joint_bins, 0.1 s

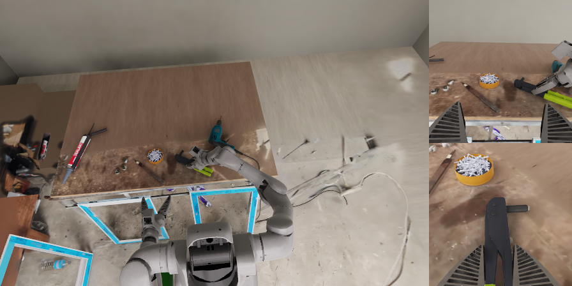R joints -5 -22 -57 -85 40 -58 11, 602 91 26, 36 50 -79, 81 -58 0, 42. L joints 126 -16 -6 -163 5 18 -19, 335 252 189, 92 -2 -39, -2 -100 1, 119. Camera -148 -10 1418, 53 -4 -85, -10 -100 -2

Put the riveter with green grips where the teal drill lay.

128 128 128 128 128 128 128 0 128 128 128 128 128 128 128 253
